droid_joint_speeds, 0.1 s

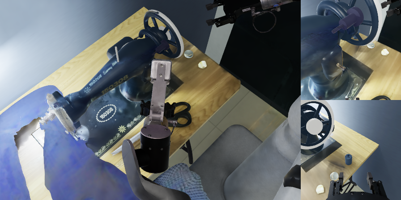R joints -12 30 -4 -121 15 38 28, 419 -118 113, 65 60 -47, 68 -73 1, 51. L joints 22 49 5 -123 -23 37 -27, 344 168 39, 49 -55 -67, -75 -67 0, 14. Camera 93 433 783, 33 -31 -89, -69 -73 0

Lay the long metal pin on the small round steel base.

[0.00, 0.00, 0.00, 0.00, 0.00, 0.00, 0.00, 0.26, -0.24, -0.09, 0.21, 0.10, 0.06, 0.07, 0.02, 0.81]
